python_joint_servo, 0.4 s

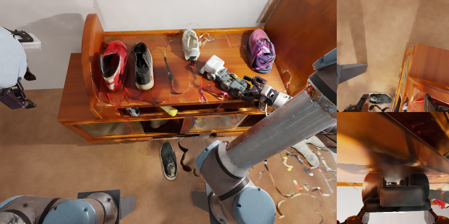R joints 29 -59 121 -97 -21 -146, 520 -396 716, 68 71 -19, -72 69 0, 87. L joints 83 -113 108 -84 -88 71, 340 351 991, -1 4 -100, 98 21 0, 87. Camera 66 -3 1420, 41 -5 -91, -7 -100 2
right.servo_j([0.505, -1.033, 2.120, -1.690, -0.359, -2.553])
right.gripper.move(0.087)
left.servo_j([1.441, -1.964, 1.879, -1.475, -1.529, 1.240])
left.gripper.move(0.087)

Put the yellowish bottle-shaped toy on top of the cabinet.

right.servo_j([0.506, -1.060, 2.117, -1.662, -0.360, -2.554])
right.gripper.move(0.088)
left.gripper.move(0.088)
